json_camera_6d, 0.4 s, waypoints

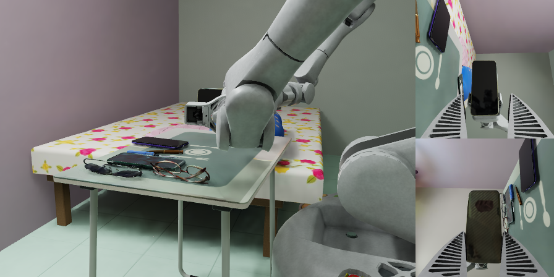R 73 -96 980, -67 16 -73, -1 97 23, 66. L 47 -84 899, -2 -21 98, 2 -98 -21, 83. Camera 235, 1 -98 -21
{"right": {"position": [0.073, -0.096, 0.980], "rotation": [-0.744, -0.160, 0.649, -0.012, 0.974, 0.227], "gripper": 0.066}, "left": {"position": [0.047, -0.084, 0.899], "rotation": [-1.000, -0.014, -0.022, 0.019, -0.978, -0.207], "gripper": 0.083}}

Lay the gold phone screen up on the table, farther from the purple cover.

{"right": {"position": [0.073, -0.100, 0.978], "rotation": [-0.740, -0.147, 0.656, -0.013, 0.979, 0.205], "gripper": 0.055}, "left": {"position": [0.046, -0.083, 0.899], "rotation": [-0.999, -0.019, -0.026, 0.024, -0.978, -0.207], "gripper": 0.084}}
